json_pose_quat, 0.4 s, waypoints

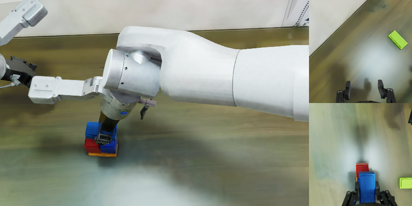R 417 129 102, 5 31 -95, 99 -15 1, 31. L 551 262 109, 34 -36 -87, -73 -69 0, 57. Camera 112 40 843, 44 -3 -90, -7 -100 0
{"right": {"position": [0.417, 0.129, 0.102], "rotation": [0.102, -0.749, -0.643, -0.123], "gripper": 0.031}, "left": {"position": [0.551, 0.262, 0.109], "rotation": [0.103, 0.888, -0.382, 0.234], "gripper": 0.057}}

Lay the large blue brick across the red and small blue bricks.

{"right": {"position": [0.410, 0.137, 0.091], "rotation": [0.105, -0.740, -0.655, -0.116], "gripper": 0.019}, "left": {"position": [0.550, 0.263, 0.109], "rotation": [0.104, 0.888, -0.382, 0.235], "gripper": 0.058}}
